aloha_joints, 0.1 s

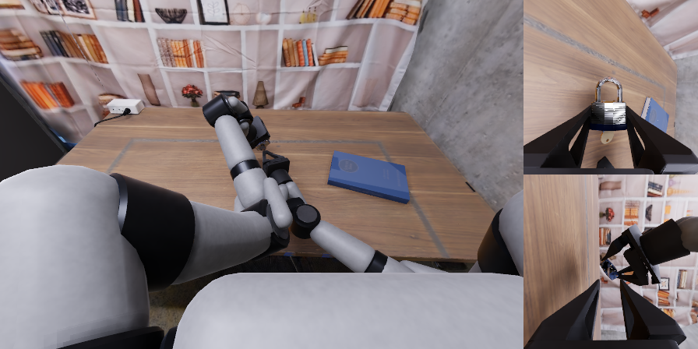R joints -1 23 -48 -111 -78 29 -2, 550 46 107, 93 36 -4, 4 -1 100, 31. L joints -10 -36 18 -104 -7 88 -5, 634 63 108, 55 -41 -73, 14 -82 56, 50. Torso joints 680. Base. Camera 62 58 541, 69 0 -72, 0 -100 0
[-0.178, -0.637, 0.306, -1.823, -0.121, 1.533, -0.088, 0.56, -0.022, 0.398, -0.846, -1.932, -1.364, 0.511, -0.028, 0.35, 0.680, 0.000, 0.000, 0.000]

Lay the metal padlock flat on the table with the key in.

[-0.178, -0.637, 0.306, -1.823, -0.121, 1.533, -0.088, 0.10, -0.019, 0.398, -0.850, -1.932, -1.368, 0.514, -0.033, 0.37, 0.680, 0.000, 0.000, 0.000]
